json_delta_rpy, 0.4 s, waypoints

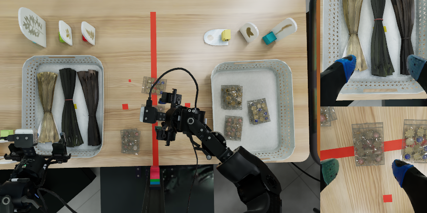R 273 -21 66, 5 40 -91, 99 -15 -1, 71. L 226 295 153, 57 -2 -82, -2 -100 1, 70. Camera 302 -13 855, 0 -1 -100, -3 -100 1

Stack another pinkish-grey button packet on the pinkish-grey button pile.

{"right": {"position": {"x": 4.0, "y": 24.0, "z": -11.4}, "rotation": {"roll": 0.2, "pitch": -0.4, "yaw": 3.4}, "grip": 0.76}, "left": {"position": {"x": 0.0, "y": 0.1, "z": -0.1}, "rotation": {"roll": 0.0, "pitch": 0.1, "yaw": 0.0}}}
